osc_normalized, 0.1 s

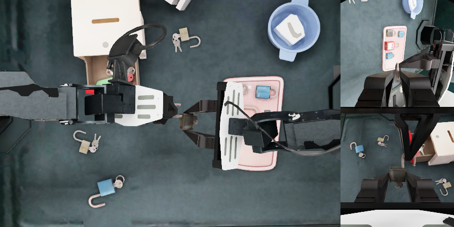R -33 -18 186, 5 71 -70, 100 -7 0, 31. L -10 17 211, -5 -70 -71, 0 -71 70, 8. Camera -2 16 869, -2 0 -100, -1 -100 0

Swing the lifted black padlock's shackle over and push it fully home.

[0.000, 0.000, 0.000, 0.000, 0.000, 0.000, 1.00, -0.001, -0.002, 0.005, 0.003, -0.068, -0.063, 1.00]
